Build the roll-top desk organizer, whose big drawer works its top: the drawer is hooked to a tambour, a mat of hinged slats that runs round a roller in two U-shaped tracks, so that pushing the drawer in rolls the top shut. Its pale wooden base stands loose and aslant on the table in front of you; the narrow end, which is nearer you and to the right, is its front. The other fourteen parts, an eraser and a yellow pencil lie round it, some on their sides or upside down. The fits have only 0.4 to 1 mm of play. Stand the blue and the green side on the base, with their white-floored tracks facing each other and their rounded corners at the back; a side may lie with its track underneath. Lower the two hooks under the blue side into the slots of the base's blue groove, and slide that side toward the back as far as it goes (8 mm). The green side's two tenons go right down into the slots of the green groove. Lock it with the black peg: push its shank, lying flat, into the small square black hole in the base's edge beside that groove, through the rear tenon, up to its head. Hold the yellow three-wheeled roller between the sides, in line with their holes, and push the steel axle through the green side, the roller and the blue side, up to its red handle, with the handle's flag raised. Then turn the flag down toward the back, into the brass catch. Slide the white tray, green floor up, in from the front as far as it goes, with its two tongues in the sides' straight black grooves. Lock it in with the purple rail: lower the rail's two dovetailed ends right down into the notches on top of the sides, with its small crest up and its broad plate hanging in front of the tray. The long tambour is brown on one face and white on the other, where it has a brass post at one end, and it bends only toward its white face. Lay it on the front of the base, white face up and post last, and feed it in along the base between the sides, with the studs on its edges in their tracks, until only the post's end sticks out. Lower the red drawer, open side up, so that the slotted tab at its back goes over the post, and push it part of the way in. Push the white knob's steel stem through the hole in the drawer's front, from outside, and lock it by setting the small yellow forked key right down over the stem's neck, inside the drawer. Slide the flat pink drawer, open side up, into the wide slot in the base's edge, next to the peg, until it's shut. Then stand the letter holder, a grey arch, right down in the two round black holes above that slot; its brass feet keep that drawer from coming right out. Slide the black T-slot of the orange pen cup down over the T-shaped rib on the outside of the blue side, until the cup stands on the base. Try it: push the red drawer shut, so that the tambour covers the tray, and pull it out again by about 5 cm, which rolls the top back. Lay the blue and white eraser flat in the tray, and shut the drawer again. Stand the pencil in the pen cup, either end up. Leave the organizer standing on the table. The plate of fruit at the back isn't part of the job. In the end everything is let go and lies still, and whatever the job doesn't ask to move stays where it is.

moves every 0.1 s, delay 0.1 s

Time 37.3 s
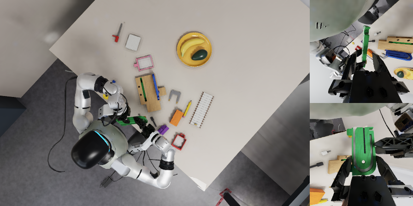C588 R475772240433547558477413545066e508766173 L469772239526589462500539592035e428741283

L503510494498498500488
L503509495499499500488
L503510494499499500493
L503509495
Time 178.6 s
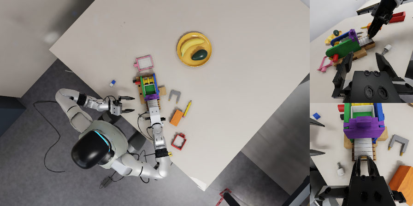C588 R499820257484570569599506516016e508776181 L473814263595530505492540409061e388782270

R500498509
R500498509
R500498510
R500498509
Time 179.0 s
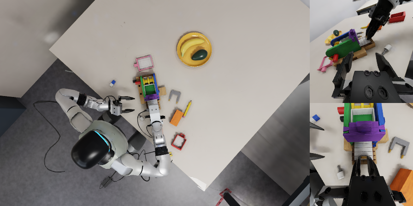C588 R498820260484570569599506516016e508777184 L473814263595530505492540409061e388782270

R500498509
R500498509
R500498509
R500497509
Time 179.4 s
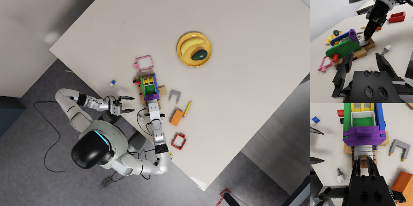C588 R498820263484571569599506516016e508778187 L473814263595530505492540409061e388782270

R500496510
R500495510
R501496507
R501496505
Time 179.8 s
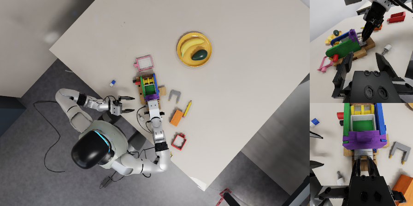C588 R498820265484571569599506516016e509778189 L473814263595530505492540409061e388782270

R501496504
R501496504
R501496503
R501496503
R501496503
R501496503
R501497502
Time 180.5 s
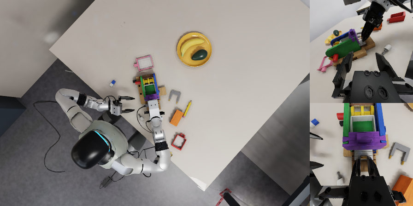C588 R498820265485571569599506516016e509778189 L473814263595530505492540409061e388782270

R501497502
R500498502
R501498502
R500498502
R500498501
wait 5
R500499501501500500514
R500499501501500500509
R500501499500500500506
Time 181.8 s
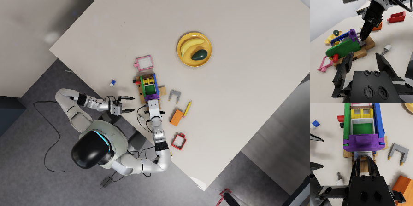C588 R498817267485567572599505516025e509778189 L473814263595530505492540409061e388782270

R499509493496499500500
R499508494497500500500
R500507495
R501496492498500500500
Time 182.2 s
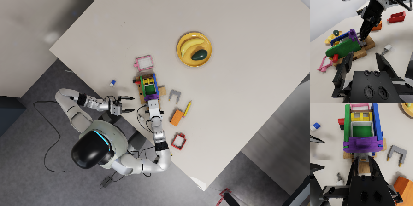C588 R498818266485569571599505516025e509777189 L473814263595530505492540409061e388782270

R501485489
R504477482499502501500
R505472480500505501500
R511477473500508501500
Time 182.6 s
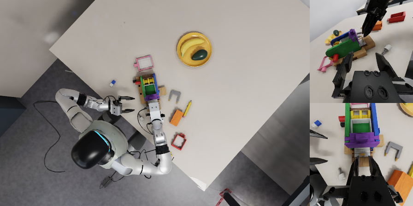C588 R500814261487571569599504514025e509774185 L473814263595530505492540409061e388782270

R513484468500510502500
R516488467501512502500
R517490469503511502514
R518493470503511502514
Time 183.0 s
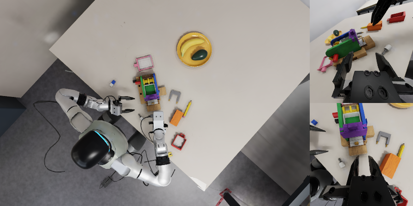C588 R506810248496573569600504501027e508767173 L473814263595530505492540409061e388782270

R519494470503510501509
R513494481503507500500
R514495481503507500515
R516497476502508501515
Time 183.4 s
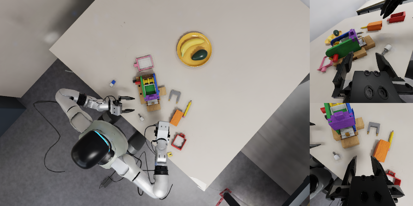C588 R512809237504572570599505489044e502757163 L473814263595530505492540409061e388782270

R523499467501510501509
R517497479503508500500
R519498479503509500515
R520502473502510501515
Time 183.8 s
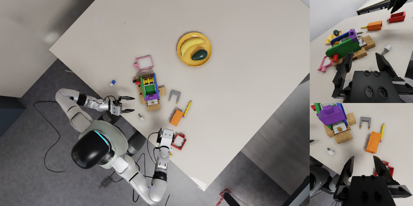C588 R518809227510571569598505480059e499748161 L473814263595530505492540409061e388782270

R525504464500512501509
R520503474501509500500
R521505474500511500515
R521509472500511500515
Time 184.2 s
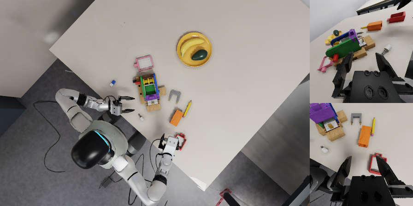C588 R524809218517571569595506471074e497743162 L473814263595530505492540409061e388782270

R523511469498512500508
R520509473498511500500
R513506481499508501500
R511509485499507501500
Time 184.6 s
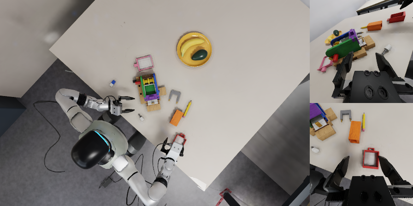C588 R529811212524571567592505462082e497743162 L473814263595530505492540409061e388782270

R511511487499507500500
R511513487498507500500
R510511486497507500500
R510510487497506500500
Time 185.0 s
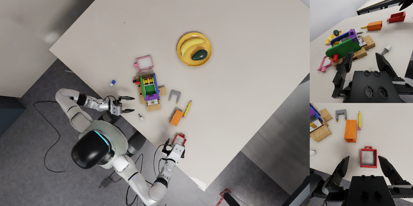C588 R531814210526570566590507457082e497746161 L473814263595530505492540409061e388782270

R508509488497505500500
R507510490497504500500
R507510493498503500500
R506509494
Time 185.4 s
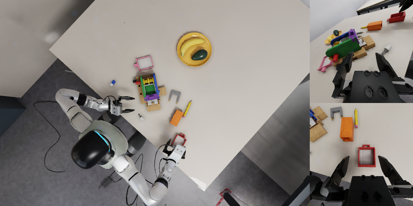C588 R532817208528571565588508453082e498748160 L473814263595530505492540409061e388782270

R506505494
R505502494498501499500
R504502494
R504502495
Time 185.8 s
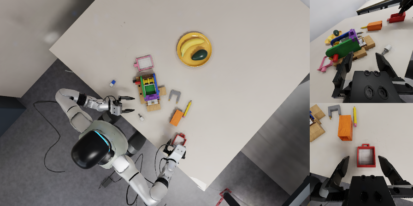C588 R533818208528571564588507453082e498749160 L473814263595530505492540409061e388782270

R504501495
R503501496
R501501497
R501501497
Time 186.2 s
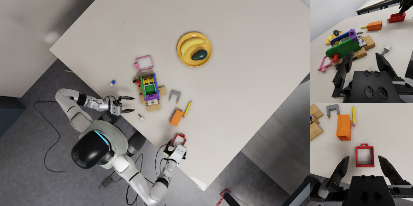C588 R534818207529571564588506452082e498750160 L473814263595530505492540409061e388782270

R500501498
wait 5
R503507502
R505514504500501499500
R506519507
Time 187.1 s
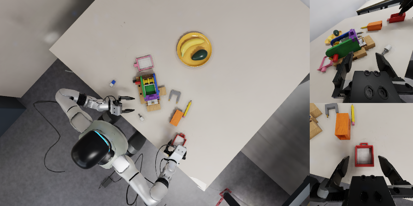C588 R534821207529572563587507452082e498752159 L473814263595530505492540409061e388782270

R507518509
R506514507
R505510505
R504504503
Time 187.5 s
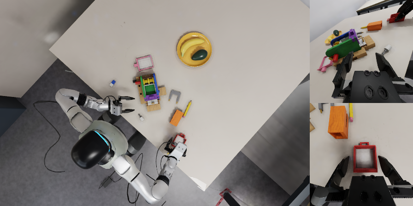C588 R536827209530572563587506451082e499759159 L473814263595530505492540409061e388782270

R502503504
R501501504500499499460
R500500504500499499460
R500499503500500500460
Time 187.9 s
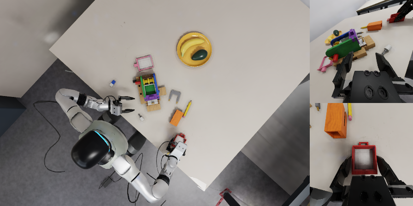C588 R536827210530572562587505452064e499761159 L473814263595530505492540409061e388782270

R500499503501500500460
R500499503501500500460
R500499503501500500460
R500490503
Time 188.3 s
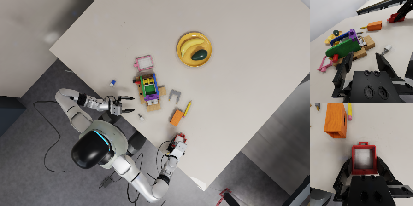C588 R536827210530572562587505452060e499760159 L473814263595530505492540409061e388782270

R500481503
R496469508501497500490
R491464514502493501490
R480462524502488501490
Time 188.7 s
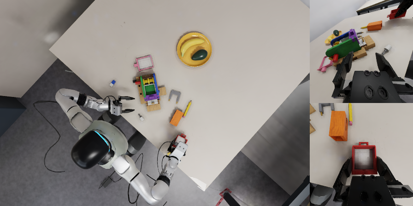C588 R537821210531572562588503453060e499754160 L473814263595530505492540409061e388782270

R472461534503484501490
R468469537502483502490
R468479535502485502490
R470486532501487502490
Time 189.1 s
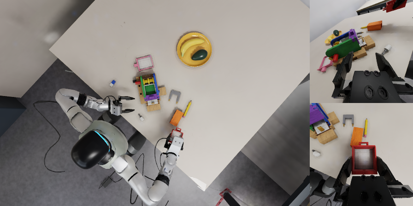C588 R529809221519572567595504469060e498746161 L473814263595530505492540409061e388782270

R470488532501487501490
R471490532500487500490
R471492531500487500490
R471495530500486499490
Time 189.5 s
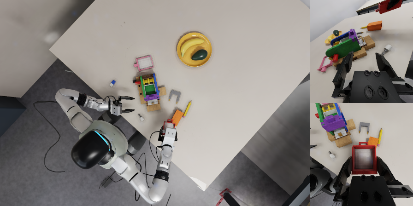C588 R518805233507571571599506484060e500750162 L473814263595530505492540409061e388782270

R471498529499486499490
R472500529499486499490
R474506528499487499490
R478513525498488499490
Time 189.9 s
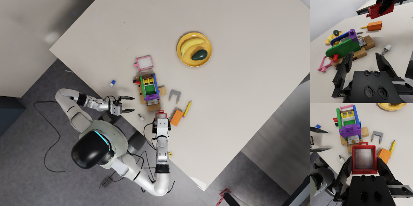C588 R508803244494570572600506501060e505760168 L473814263595530505492540409061e388782270

R483515522499490499490
R491511515499493498490
R494511511500495498490
R495509510500495499490
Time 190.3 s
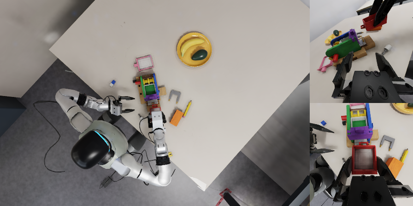C588 R502809252487571569599506513060e509769176 L473814263595530505492540409061e388782270

R495509511501495499490
R496506510501496499490e500512508
R496505508502497499490
R498502506
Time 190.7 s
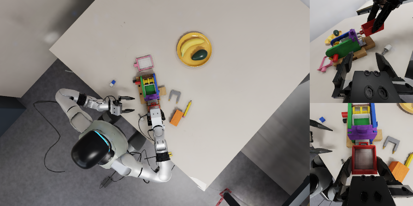C588 R500813254484572568598506517060e509772178 L473814263595530505492540409061e388782270

R500501506
R498502507
R496504507
R497503506
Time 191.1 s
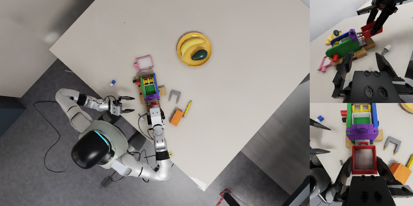C588 R500815255485571568598505517060e508774179 L473814263595530505492540409061e388782270

R498500504
R498498503
R498497503
R498497503
